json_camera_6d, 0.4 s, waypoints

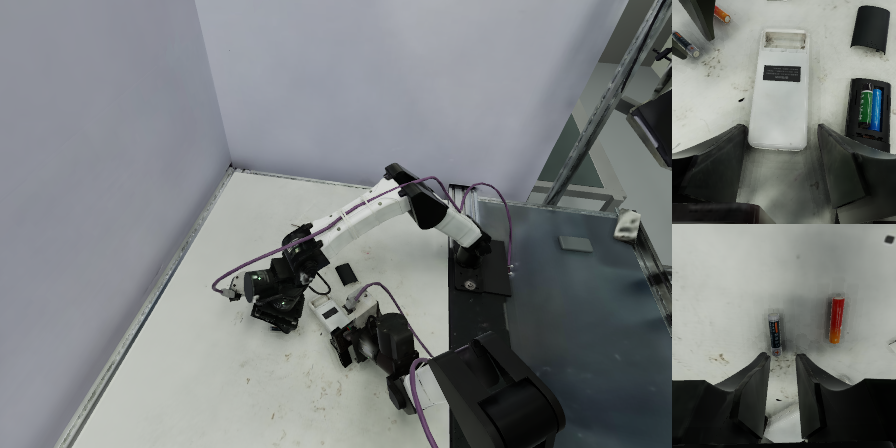R -115 224 881, -37 60 71, 12 -73 67, 24. L 24 245 876, -58 -26 77, 77 -47 43, 71. Camera 826, 1 -68 -73
{"right": {"position": [-0.115, 0.224, 0.881], "rotation": [-0.922, -0.335, -0.196, 0.122, -0.729, 0.674], "gripper": 0.024}, "left": {"position": [0.024, 0.245, 0.876], "rotation": [-0.248, -0.843, -0.478, 0.774, -0.469, 0.426], "gripper": 0.071}}

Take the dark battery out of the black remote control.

{"right": {"position": [-0.012, 0.177, 0.878], "rotation": [-0.729, -0.659, 0.187, 0.628, -0.534, 0.566], "gripper": 0.024}, "left": {"position": [0.058, 0.221, 0.842], "rotation": [-0.213, -0.852, -0.479, 0.824, -0.420, 0.381], "gripper": 0.072}}
